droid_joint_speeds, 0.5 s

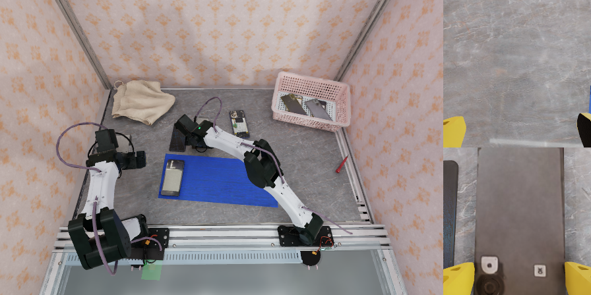R joints 51 145 128 -51 23 52, 407 99 31, 51 2 -86, -7 -100 -6, 69. L joints 20 65 45 -41 6 10, 270 365 109, 49 4 -87, 8 -100 0, 86. Camera -166 27 945, 50 -2 -86, -1 -100 2

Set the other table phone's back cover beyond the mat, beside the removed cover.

[0.00, 0.04, 0.02, -0.01, 0.01, 0.01, 0.40, 0.00, 0.00, 0.00, 0.00, 0.00, 0.00, 0.09]
